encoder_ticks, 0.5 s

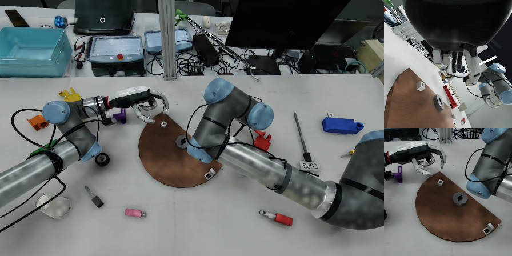R joints 43 -35 70 -233 -83 -139, 706 -238 75, -7 -29 -95, 84 50 -21, 24, tips -29 115 188, -30 154 189, -52 159 185, -19 106 114, -62 116 85. L joints -48 -139 -43 -50 108 41, 652 40 162, -72 -65 24, -69 71 -15, 63, tips -66 -91 182, -64 -172 185, -84 -159 173, -37 -102 119, -79 -117 77. Camera 186 -29 844, 50 -7 -86, -6 -100 5
2543,1650,2848,-599,1098,463,24,-29,115,188,-30,154,189,-52,159,185,-19,106,114,-62,116,85,1503,462,1562,1478,3278,2513,63,-66,-91,182,-64,-172,185,-84,-159,173,-37,-102,119,-79,-117,77

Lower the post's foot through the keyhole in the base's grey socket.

2539,1588,2982,-586,1126,690,0,-29,115,188,-30,154,189,-52,159,185,-18,106,114,-62,116,85,1503,462,1562,1478,3278,2513,60,-65,-91,183,-64,-173,185,-84,-159,173,-37,-102,119,-79,-117,77
